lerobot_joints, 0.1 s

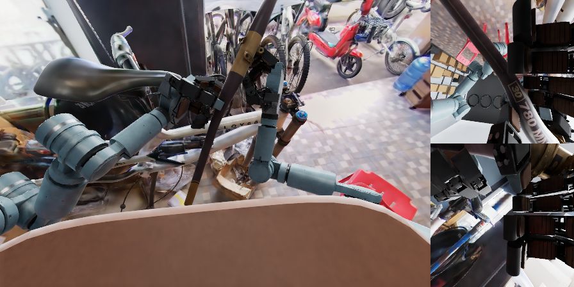R joints 130 -98 16 52 -101 -90 5, 459 -96 1398, 41 91 -2, -84 36 -40, 0, tips -67 -89 87, -67 -94 99, -41 -93 88, -14 -81 61, 5 -92 53. L joints -127 -90 -46 115 -1 -65 81, 379 -56 1357, -51 -84 -17, 78 -37 -51, 28, tips -73 80 103, -76 124 112, -47 120 105, -12 82 60, 8 92 53. Torso joints 371. Base. Head -5 55. Camera 58 -7 1669, 56 -5 -83, -9 -100 0
{"right_j1.pos": 130.0, "right_j2.pos": -97.7, "right_j3.pos": 16.4, "right_j4.pos": 52.1, "right_j5.pos": -101.2, "right_j6.pos": -89.9, "right_j7.pos": 5.1, "right_grip.pos": 0, "right_thumb_x.pos": -66.5, "right_thumb_y.pos": -88.7, "right_thumb_z.pos": 86.6, "right_index_x.pos": -66.7, "right_index_y.pos": -93.6, "right_index_z.pos": 99.5, "right_middle_x.pos": -41.1, "right_middle_y.pos": -92.7, "right_middle_z.pos": 87.6, "right_ring_x.pos": -14.1, "right_ring_y.pos": -81.4, "right_ring_z.pos": 61.2, "right_little_x.pos": 5.4, "right_little_y.pos": -92.0, "right_little_z.pos": 53.2, "left_j1.pos": -127.1, "left_j2.pos": -89.8, "left_j3.pos": -46.1, "left_j4.pos": 115.3, "left_j5.pos": -1.3, "left_j6.pos": -64.9, "left_j7.pos": 81.4, "left_grip.pos": 19, "left_thumb_x.pos": -73.3, "left_thumb_y.pos": 79.6, "left_thumb_z.pos": 103.2, "left_index_x.pos": -75.6, "left_index_y.pos": 123.8, "left_index_z.pos": 111.6, "left_middle_x.pos": -47.3, "left_middle_y.pos": 119.9, "left_middle_z.pos": 104.9, "left_ring_x.pos": -12.0, "left_ring_y.pos": 81.7, "left_ring_z.pos": 59.6, "left_little_x.pos": 8.2, "left_little_y.pos": 91.8, "left_little_z.pos": 52.9, "t1.pos": 371.0, "forward.pos": 0.0, "left.pos": 0.0, "turn_left.pos": 0.0, "pan.pos": -5.1, "tilt.pos": 55.1}

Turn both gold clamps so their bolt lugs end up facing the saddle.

{"right_j1.pos": 130.9, "right_j2.pos": -97.0, "right_j3.pos": 16.2, "right_j4.pos": 52.5, "right_j5.pos": -102.4, "right_j6.pos": -90.3, "right_j7.pos": 3.9, "right_grip.pos": 0, "right_thumb_x.pos": -66.5, "right_thumb_y.pos": -88.7, "right_thumb_z.pos": 86.6, "right_index_x.pos": -66.9, "right_index_y.pos": -94.0, "right_index_z.pos": 99.8, "right_middle_x.pos": -41.0, "right_middle_y.pos": -92.5, "right_middle_z.pos": 87.4, "right_ring_x.pos": -14.1, "right_ring_y.pos": -81.2, "right_ring_z.pos": 60.6, "right_little_x.pos": 5.4, "right_little_y.pos": -91.8, "right_little_z.pos": 52.8, "left_j1.pos": -126.4, "left_j2.pos": -88.5, "left_j3.pos": -45.9, "left_j4.pos": 114.8, "left_j5.pos": -1.0, "left_j6.pos": -60.0, "left_j7.pos": 80.9, "left_grip.pos": 0, "left_thumb_x.pos": -72.9, "left_thumb_y.pos": 80.0, "left_thumb_z.pos": 102.8, "left_index_x.pos": -75.8, "left_index_y.pos": 124.3, "left_index_z.pos": 111.8, "left_middle_x.pos": -47.5, "left_middle_y.pos": 120.5, "left_middle_z.pos": 105.2, "left_ring_x.pos": -12.0, "left_ring_y.pos": 81.8, "left_ring_z.pos": 59.9, "left_little_x.pos": 8.2, "left_little_y.pos": 91.9, "left_little_z.pos": 53.4, "t1.pos": 371.0, "forward.pos": 0.0, "left.pos": 0.0, "turn_left.pos": 0.0, "pan.pos": -5.0, "tilt.pos": 55.0}
